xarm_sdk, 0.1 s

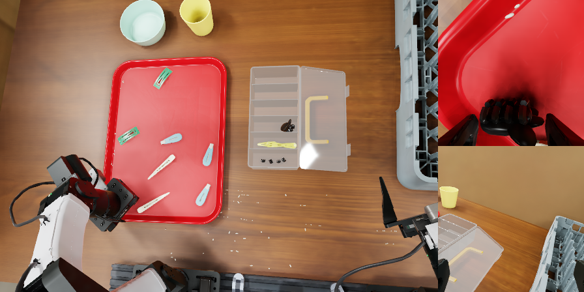R 237 -194 206, 94 34 -2, 34 -92 22, 94. L 165 388 27, 1 1 -100, 79 -62 0, 52. Camera 149 3 869, 19 19 -96, 5 -98 -18
right.set_servo_cartesian([236.6, -194.1, 205.8, 94.5, -77.4, 105.6])
right.set_gripper_position(850)
left.set_servo_cartesian([165.2, 388.2, 26.9, 179.9, -0.8, 52.0])
left.set_gripper_position(471)

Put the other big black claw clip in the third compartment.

right.set_servo_cartesian([236.6, -194.3, 205.9, 94.5, -77.4, 105.6])
left.set_servo_cartesian([172.0, 394.3, 22.4, 180.5, 1.0, 51.5])
left.set_gripper_position(479)
